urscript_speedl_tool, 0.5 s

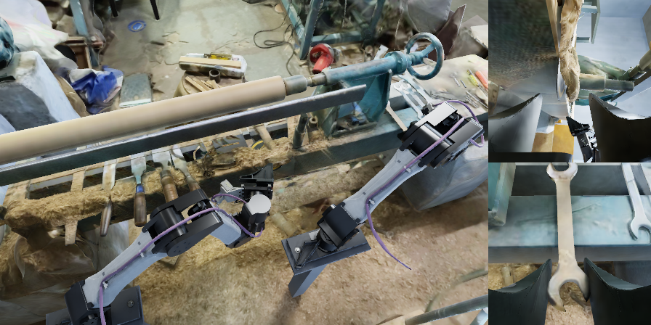R 558 855 677, -27 38 89, 96 0 29, 41. L 71 847 515, 5 7 100, 0 -100 7, 61. Camera 854, 0 84 55, 100 0 0

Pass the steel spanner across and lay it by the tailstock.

speedl(in_tool([-0.001, 0.000, 0.000, 0.00, 0.00, 0.00]), a=5) # right
rq_move(255) # right
speedl(in_tool([0.002, 0.003, 0.016, -0.03, 0.02, -0.02]), a=5) # left
rq_move(78) # left
